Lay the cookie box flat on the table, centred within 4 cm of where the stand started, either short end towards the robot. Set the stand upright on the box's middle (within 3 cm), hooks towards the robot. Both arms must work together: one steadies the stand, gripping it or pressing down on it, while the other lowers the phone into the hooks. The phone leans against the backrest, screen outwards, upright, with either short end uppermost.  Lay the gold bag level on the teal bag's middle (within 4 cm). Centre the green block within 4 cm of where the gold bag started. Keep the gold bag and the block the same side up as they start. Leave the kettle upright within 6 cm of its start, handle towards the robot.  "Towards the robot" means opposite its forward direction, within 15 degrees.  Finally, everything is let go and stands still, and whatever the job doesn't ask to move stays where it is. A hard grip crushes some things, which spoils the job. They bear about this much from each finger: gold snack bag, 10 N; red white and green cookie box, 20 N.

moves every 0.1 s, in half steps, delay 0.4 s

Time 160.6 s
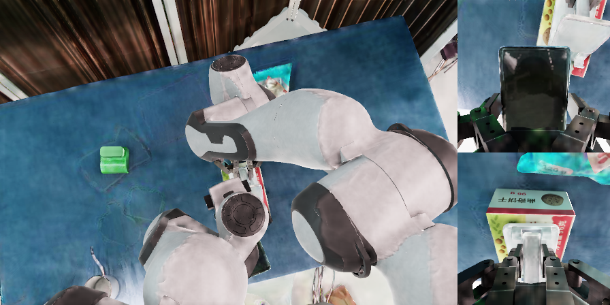C576 R508793308511586450598500522019e544648274 L504776274500600499593501537073e480616229

L499522436479570509490e493508513
L494524433477580511490e492510517
L486524431475588510490e489512520
L479522435474594512490e486514523
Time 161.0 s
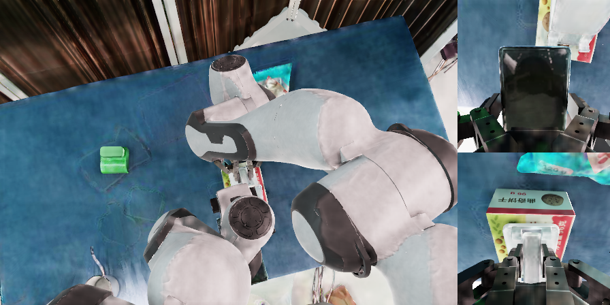C576 R508793308511586450598500522019e544648274 L505778270497600495596504527073e480616230

L469522441474600514490e486516525
L461520449473604516490e486518525
L456516463471610518490e486518525
L452514476473614518490e485520527
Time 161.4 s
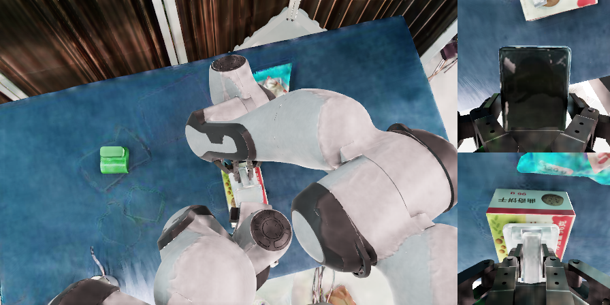C576 R508793308511586450598500522019e544648274 L503782257484598486598513483073e481618231

L450510494474616521490e483520527
L452508511476616521490e483520527
L458504529478618523490e483520527
L468502548481616526490e483520527
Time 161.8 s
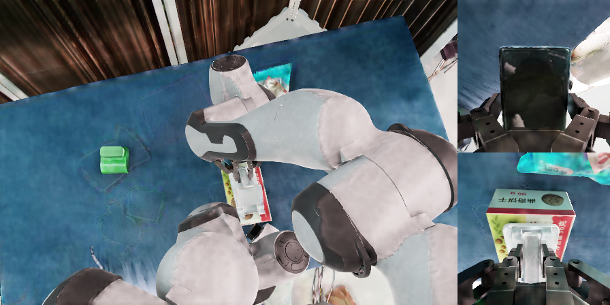C576 R508793308511586450598500522019e544648274 L497784248466593486573517434073e480620233

L478498565487616528490e481522526
L493496581491612527490e481522526
L509494591495608528490e481520526
L524488598499604529490e479520526
